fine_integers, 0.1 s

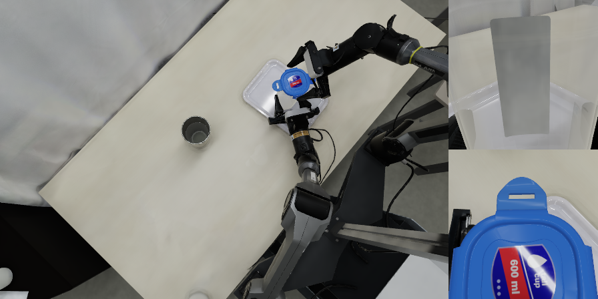R 325 -218 179, 34 53 -77, 82 -57 -2, 99. L 323 -210 66, 82 -55 -16, -56 -83 -1, 66. Camera 240 174 965, 13 -13 -98, -73 -69 -1
32516,-21784,17886,-23754,-12378,-8349,9910,32296,-21043,6569,20489,-6387,17429,6623

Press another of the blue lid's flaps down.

32593,-21763,20120,-24687,-11110,-8780,9940,32276,-21064,6571,20488,-6385,17416,5891
